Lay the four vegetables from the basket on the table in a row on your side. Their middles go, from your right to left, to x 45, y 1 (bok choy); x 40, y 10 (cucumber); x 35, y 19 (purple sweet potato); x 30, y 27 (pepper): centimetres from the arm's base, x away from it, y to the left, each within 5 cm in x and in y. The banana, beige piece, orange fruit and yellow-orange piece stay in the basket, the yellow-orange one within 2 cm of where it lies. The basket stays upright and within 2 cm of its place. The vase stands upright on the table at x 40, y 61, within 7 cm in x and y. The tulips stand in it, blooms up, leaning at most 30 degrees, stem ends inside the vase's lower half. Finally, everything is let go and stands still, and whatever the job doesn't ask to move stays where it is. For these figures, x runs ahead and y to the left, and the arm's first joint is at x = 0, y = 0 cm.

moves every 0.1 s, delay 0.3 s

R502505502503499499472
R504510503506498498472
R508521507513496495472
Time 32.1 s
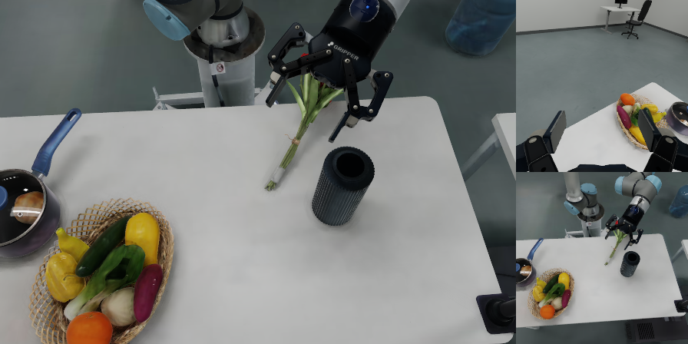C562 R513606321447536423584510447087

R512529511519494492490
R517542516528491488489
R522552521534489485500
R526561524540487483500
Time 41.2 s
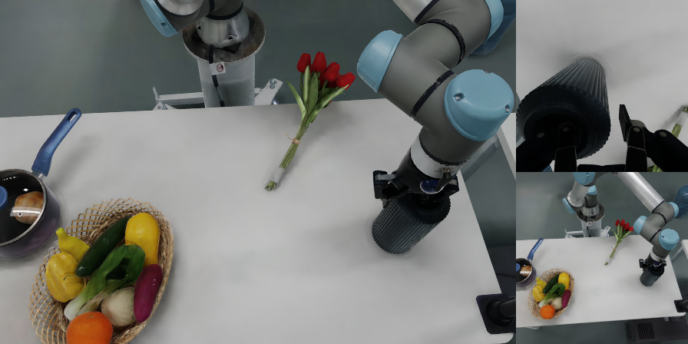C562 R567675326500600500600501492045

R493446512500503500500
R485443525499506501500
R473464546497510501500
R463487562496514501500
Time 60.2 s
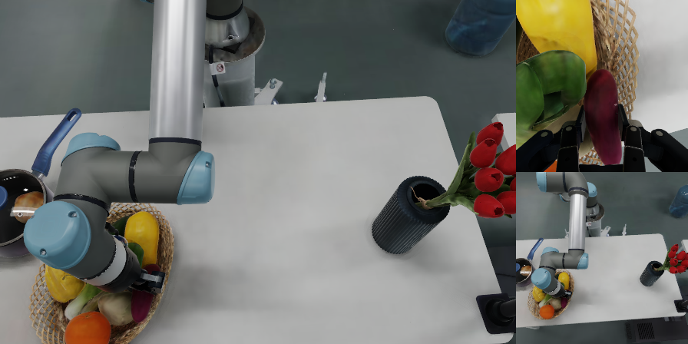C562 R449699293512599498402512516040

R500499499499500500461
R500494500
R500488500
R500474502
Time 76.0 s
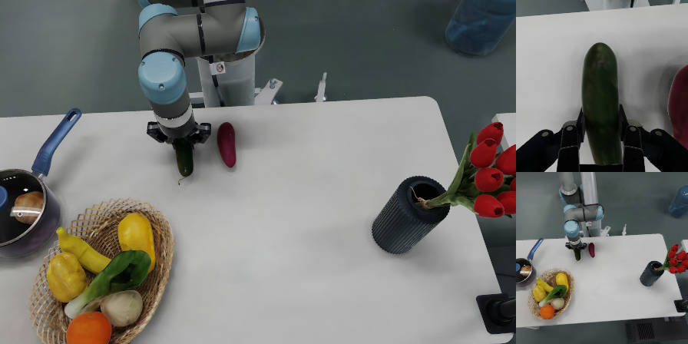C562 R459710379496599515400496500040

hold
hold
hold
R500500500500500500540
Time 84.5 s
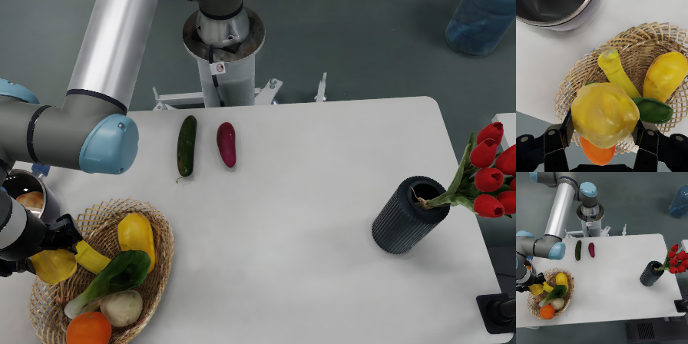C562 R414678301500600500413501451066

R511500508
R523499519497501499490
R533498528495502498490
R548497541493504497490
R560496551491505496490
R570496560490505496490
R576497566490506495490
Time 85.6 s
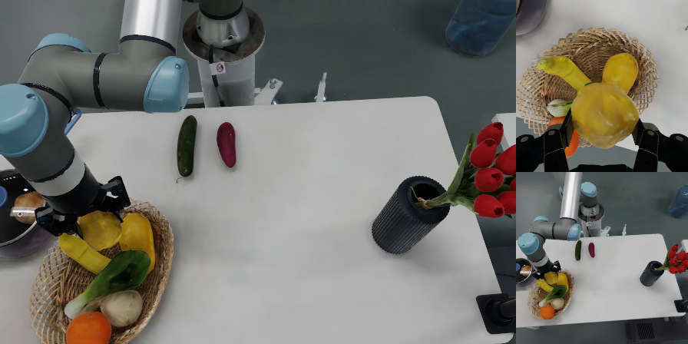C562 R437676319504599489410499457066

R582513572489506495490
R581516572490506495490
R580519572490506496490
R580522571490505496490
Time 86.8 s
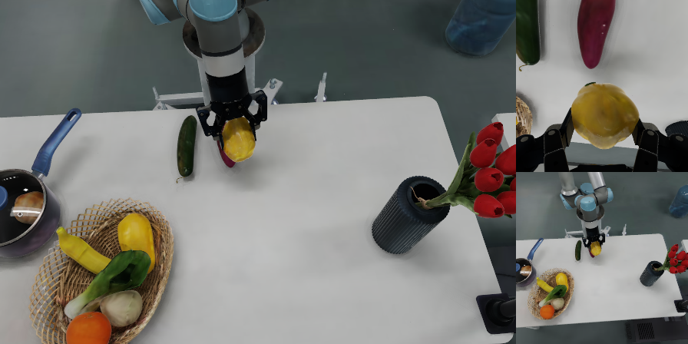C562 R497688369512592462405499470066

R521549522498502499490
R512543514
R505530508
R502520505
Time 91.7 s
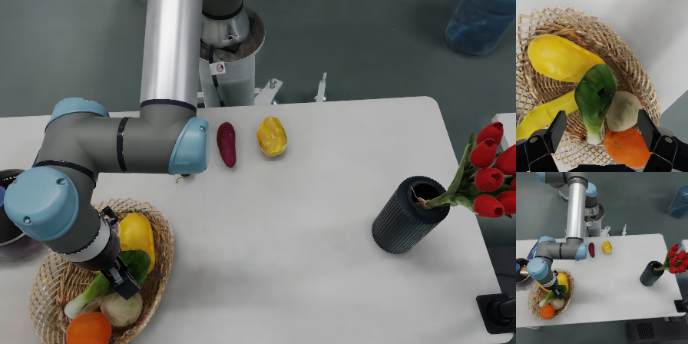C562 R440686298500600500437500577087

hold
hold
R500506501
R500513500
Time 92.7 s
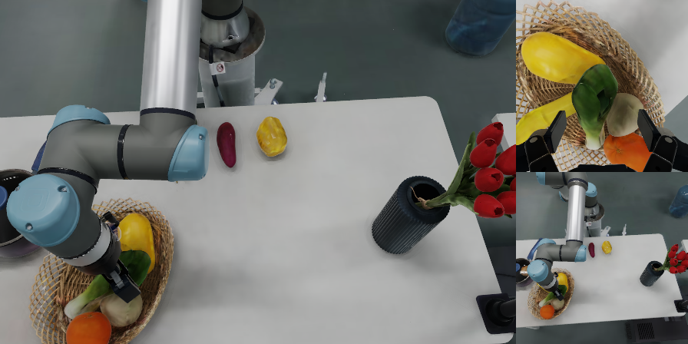C562 R439690298500600500437500578087

R500524501
R500516501
R500510501
R500505501
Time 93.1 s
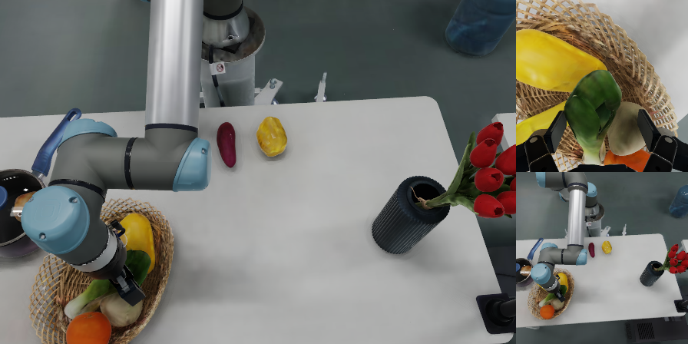C562 R439699298500600500437500578087

R500503501
hold
hold
hold
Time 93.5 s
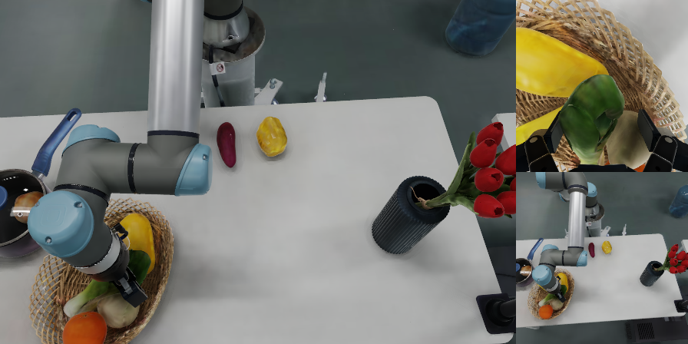C562 R439701298500600500437500578087

hold
R500498499
R500498499
R500498499
R500498499
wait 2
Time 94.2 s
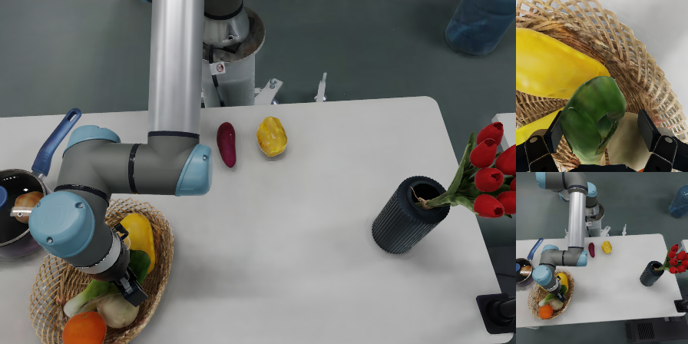C562 R439702299500600501437500578087

hold
R500500500500500500460
R500500500500500500460
R500500500500500500460
hold
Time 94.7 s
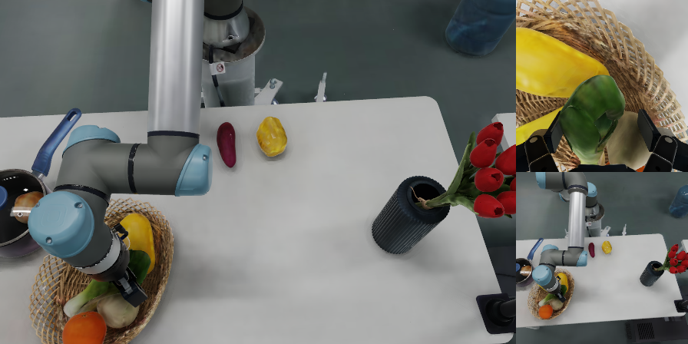C562 R439701298500600501437500578087

R500500500500500500460
R500500500500500500460
R498496503500500500460
R496492505500500500460
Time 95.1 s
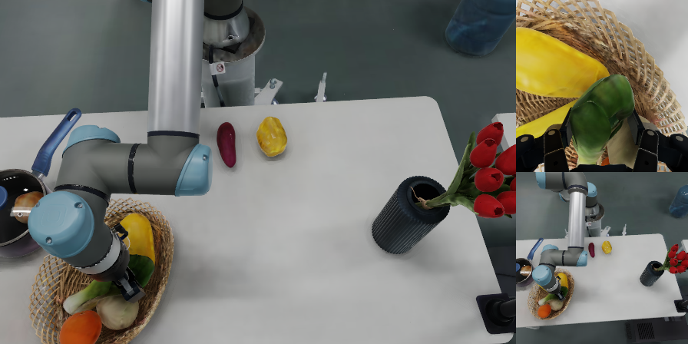C562 R439701298500600501437500578065

R493481509
R491472512
R491459515
R493448517
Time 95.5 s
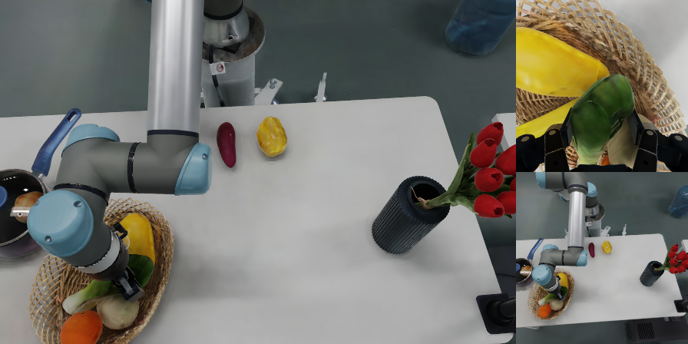C562 R439701299500600500437500578065

R495444518
R496443518
R497451516
R498460513
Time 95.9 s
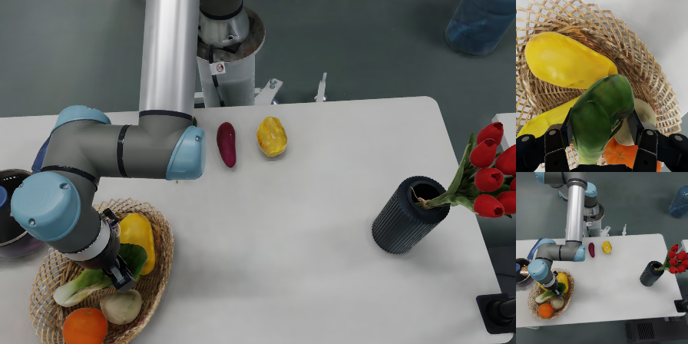C562 R437692302500600501437500578065

R499473509
R499483506
R500491503
R500495502
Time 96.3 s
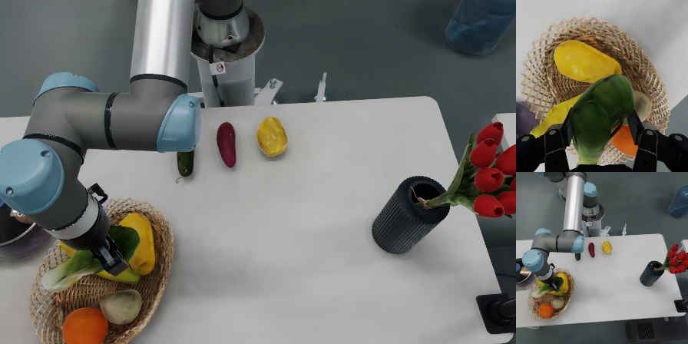C562 R436680306500600501437500578065

R500498501
hold
hold
hold
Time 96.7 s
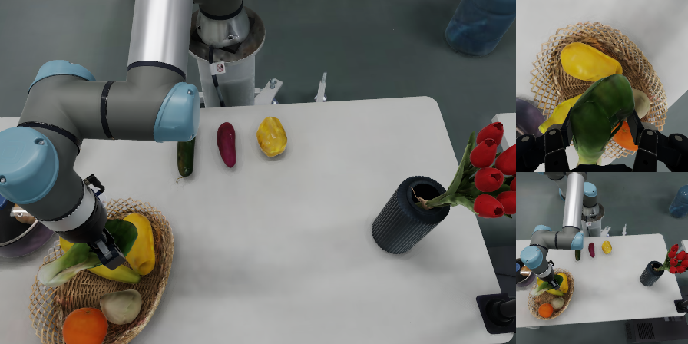C562 R436676307500600501437500578065

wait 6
R500501506499497500490
R500499513499494501490
R499497527497488501490
R499493539495482501490
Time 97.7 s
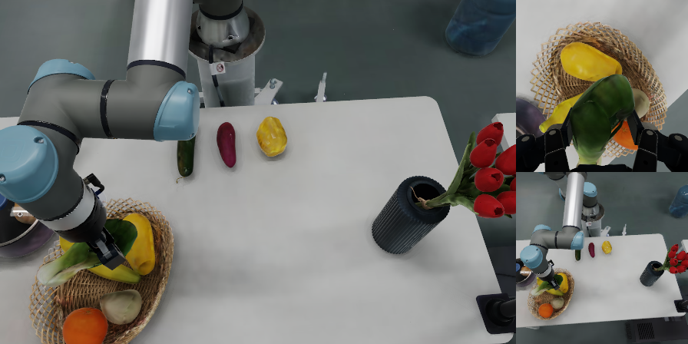C562 R436676307500600500437500577065

R499494558494474502490
R498495572492468502490
R498499585491462503490
R498502594490459503490
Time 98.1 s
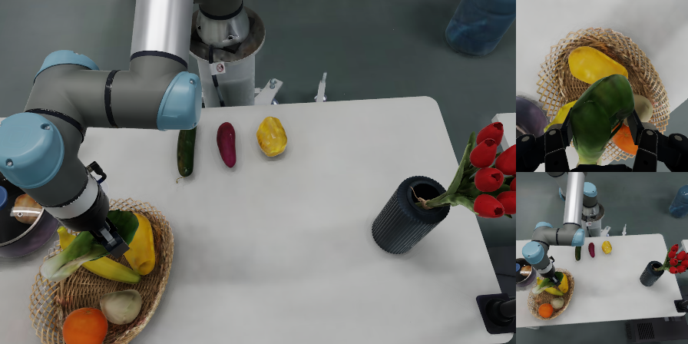C562 R436677314500600498429501570065

R498510598490457503490
R498516600490457503490
R498525599490458503490
R499532598490458503490
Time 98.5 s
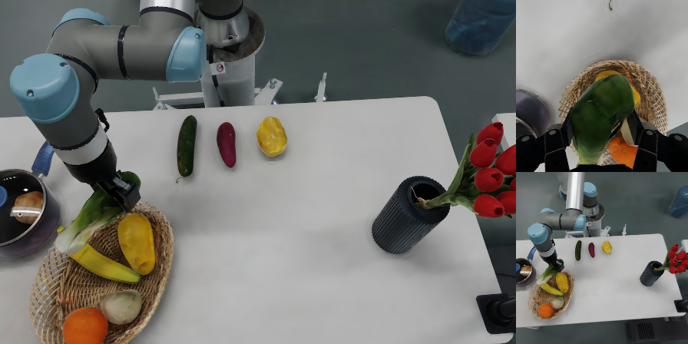C562 R436677334499600491410504544065

R499539594491461503490
R499543590491462503490
R499548579493468503490
R500552569494473502490
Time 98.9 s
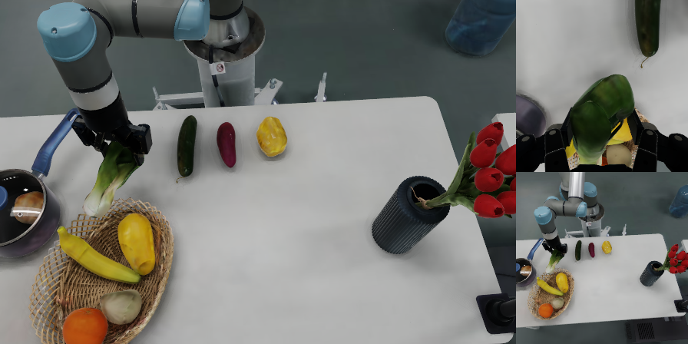C562 R435684358502599483401504510065

R500554554495480502490
R500555541496486501490
R500547527497492501490
R500540517499495500490
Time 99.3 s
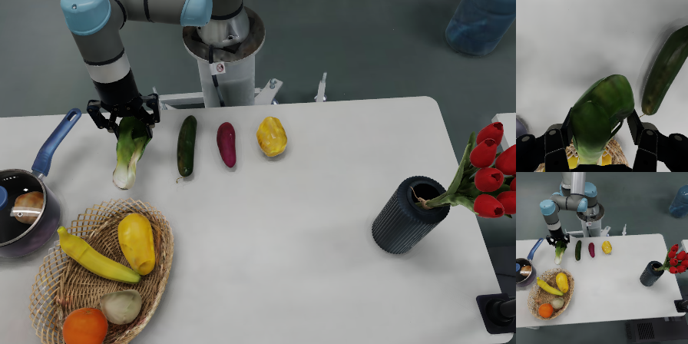C562 R435694375505598479401502486065

R500526509
R500516505
R500508502
R500504501
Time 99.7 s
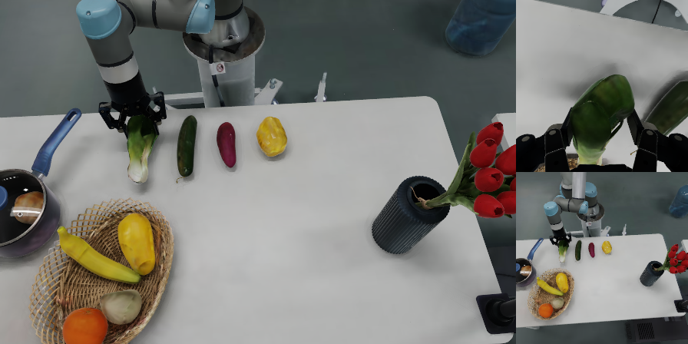C562 R435707383506597477403500477065

hold
hold
hold
hold
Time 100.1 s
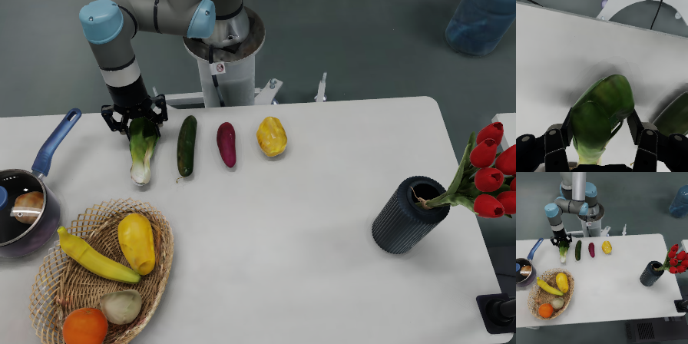C562 R435709384506597477403501476065

hold
R500499499500500500523
R500499499500500500523
R500499499500500500523
R500499499500500500523
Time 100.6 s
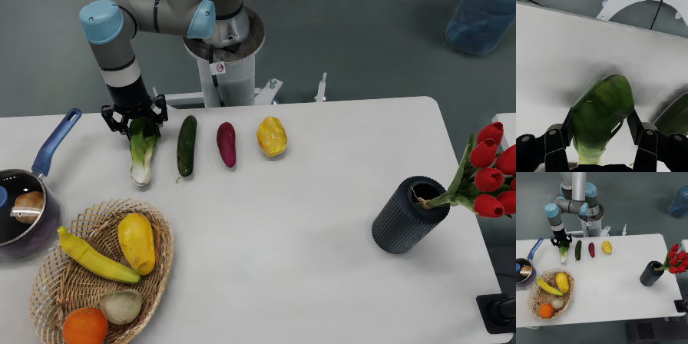C562 R435709384506597477403501476065

R500493500499500500517
R500488501
R499474503
R499463505
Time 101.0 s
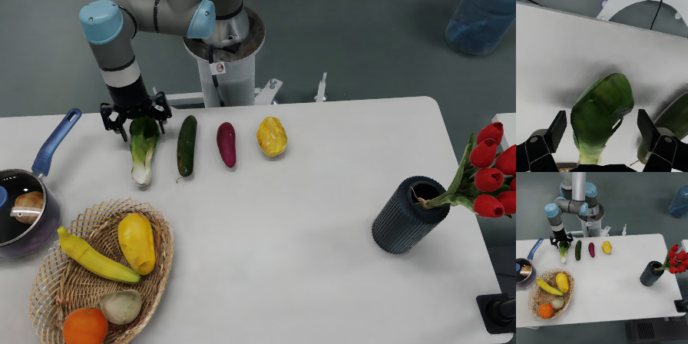C562 R435709384506597477403501476087

R495445507
R493432509
R485423510
R479418511
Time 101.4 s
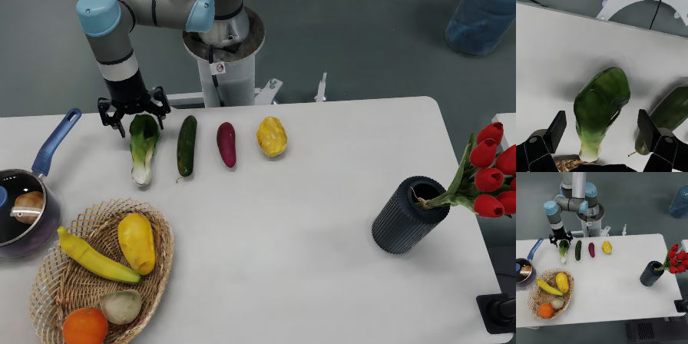C562 R435702384506597477403501476087

R475424510
R472432509
R476446507
R479459506
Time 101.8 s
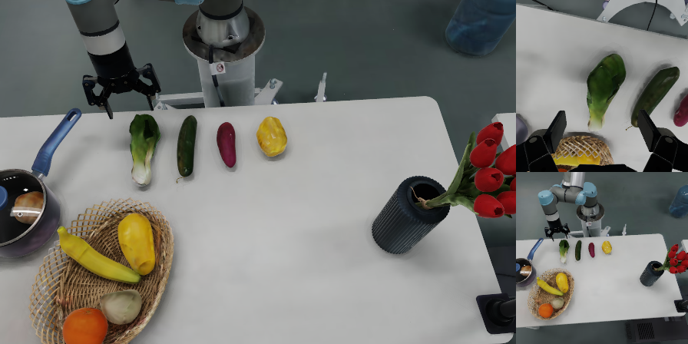C562 R432687386506597476403501476087

R486473504
R491484502
R495491501
R498496501
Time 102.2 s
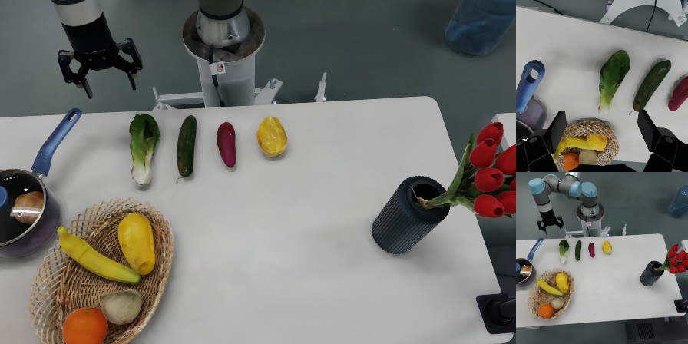C562 R426672388506597476403501476087

R499498500
hold
hold
hold
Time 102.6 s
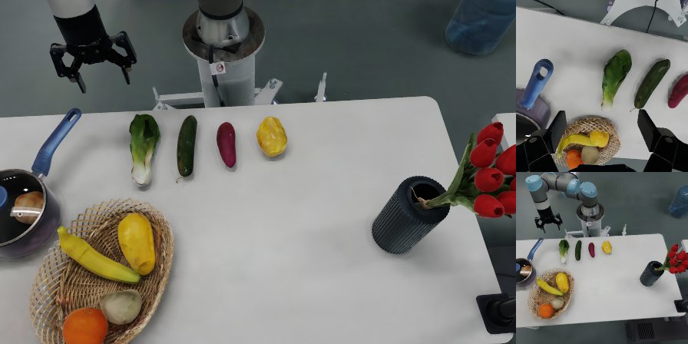C562 R424670388506597476403501476087

hold
hold
hold
hold
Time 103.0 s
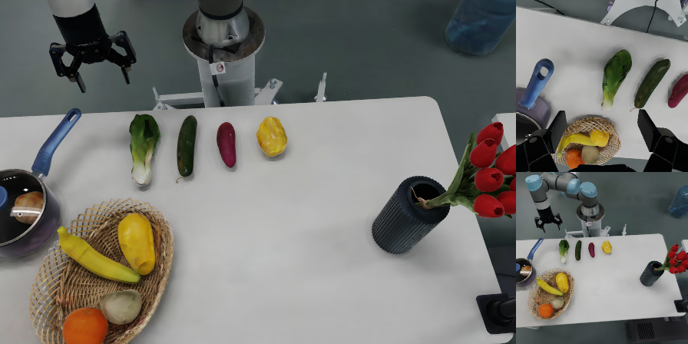C562 R424669388506597476403501476087

hold
hold
hold
hold
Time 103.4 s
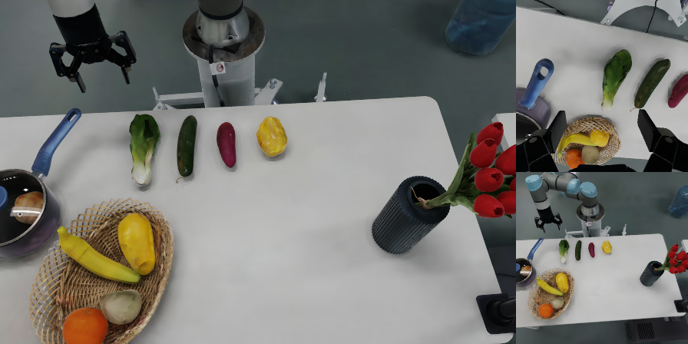C562 R424669388506597476403501476087

hold
hold
hold
hold
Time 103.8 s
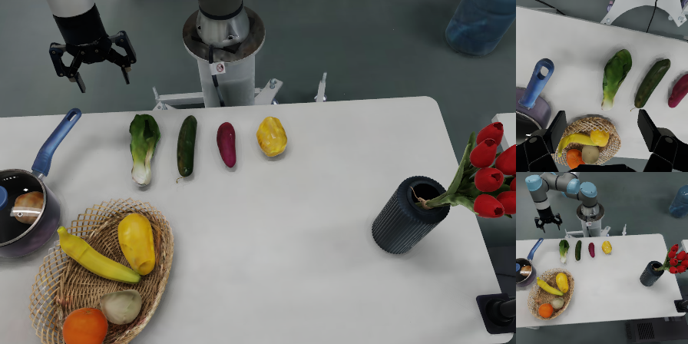C562 R424669388506597476403500476087

done
